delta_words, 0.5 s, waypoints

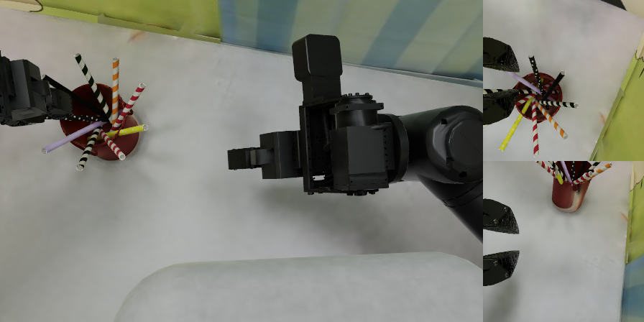R 5 740 140, -44 89 12, 89 43 13, 23. L -263 697 194, 2 99 10, 98 -4 19, 24. Camera 887, 0 98 18, 100 0 0

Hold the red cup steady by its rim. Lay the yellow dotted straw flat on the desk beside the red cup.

R left 30 up 5 away 10 tipnear 3 ccw 2 tipleft 3 close 1 L left 2 down 2 away 2 tipnear 2 ccw 2 close 1
